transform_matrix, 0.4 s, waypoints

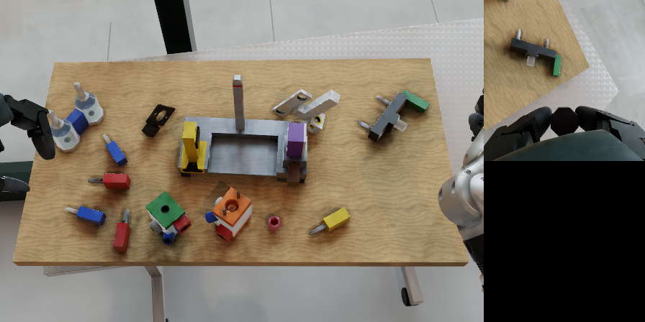R 392 -289 205, 59 14 -80, 76 -45 48, 24, tips -26 62 123, -24 93 120, -53 37 50. L 281 262 248, -34 -58 -74, 92 -37 -13, 40, tips 20 56 120, 22 103 118, 49 35 46. Camera 1 3 803, 46 3 -89, 1 -100 -3
right matrix: 0.288 0.755 0.589 0.392 0.882 -0.448 0.143 -0.289 0.372 0.478 -0.795 0.205; gripper: 0.024; thumb: -0.026 0.062 0.123; index: -0.024 0.093 0.120; middle: -0.053 0.037 0.050
left matrix: 0.195 0.920 -0.341 0.281 0.723 -0.370 -0.583 0.262 -0.662 -0.133 -0.737 0.248; gripper: 0.040; thumb: 0.020 0.056 0.120; index: 0.022 0.103 0.118; middle: 0.049 0.035 0.046

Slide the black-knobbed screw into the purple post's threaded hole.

right matrix: 0.421 0.726 0.544 0.386 0.573 -0.678 0.461 -0.269 0.703 0.117 -0.701 0.181; gripper: 0.000; index: -0.024 0.093 0.121
left matrix: 0.195 0.920 -0.341 0.281 0.723 -0.370 -0.584 0.262 -0.663 -0.132 -0.737 0.248; gripper: 0.046; thumb: 0.020 0.057 0.120
